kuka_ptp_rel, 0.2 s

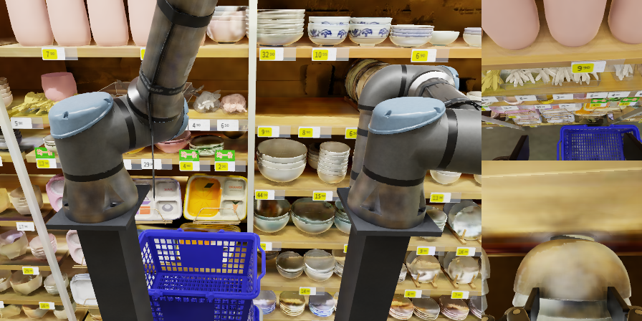R joints -103 -178 -99 77 98 177, 621 -544 -201, 93 -7 -35, 7 100 0, 66. L joints -45 -52 -109 -86 71 42, 371 363 440, 49 2 -87, -2 -100 -3, 88. Camera -575 -18 399, 90 3 -44, 3 -100 0

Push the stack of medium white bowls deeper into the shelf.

R: PTP_REL {A1 0.09, A2 0.12, A3 0.64, A4 -0.74, A5 -0.08, A6 0.03}
R: GRIP(66.0)
